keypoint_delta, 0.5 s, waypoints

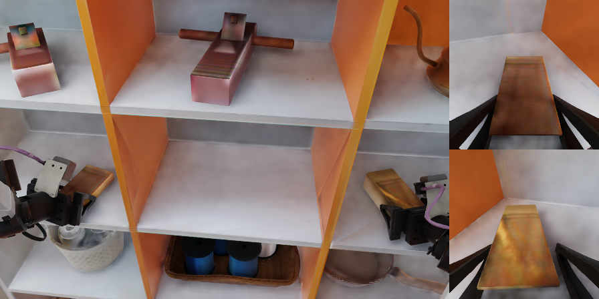R 383 592 547, -20 33 92, 98 1 21, 90. L -331 602 590, 34 50 80, 92 -1 -39, 76. Camera 617, 0 62 78, 100 0 0

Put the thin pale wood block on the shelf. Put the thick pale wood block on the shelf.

R498500502562498514434497488 L500500500463500515539500484
